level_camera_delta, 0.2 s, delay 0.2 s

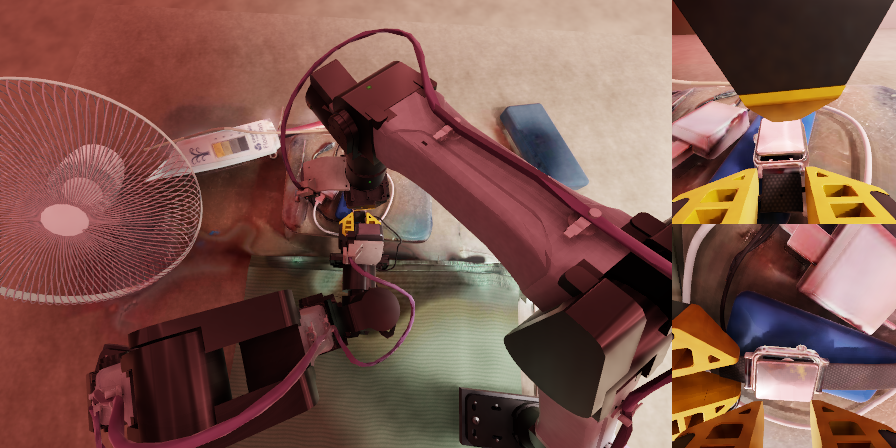R 31 484 191, -1 100 3, -8 -3 100, 19. L 29 518 151, 4 9 100, 100 1 -4, 20. Camera 544, -3 96 26, 100 3 0

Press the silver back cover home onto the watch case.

R501520500496501498486 L500500500500500500495
